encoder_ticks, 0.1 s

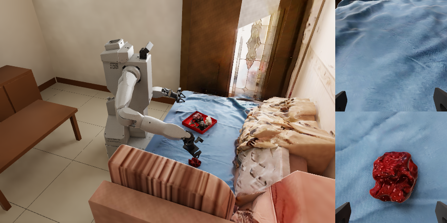R joints -52 -79 66 78 -32 -34 56, 573 -598 118, 24 22 -94, 67 -74 0, 89. L joints -31 4 2 -127 3 25 0, 445 244 73, 94 0 -34, -1 -100 -2, 89. Torso joints -625. Base. Camera 546 -1788 1302, -11 82 -56, 99 14 0
1457,1147,2799,2930,1682,1659,2683,89,1691,2096,2073,604,2085,2335,2047,89,-625,0,0,2048

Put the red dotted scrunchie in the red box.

1461,1149,2799,2920,1682,1667,2681,90,1691,2096,2073,604,2085,2335,2047,89,-625,0,0,2048
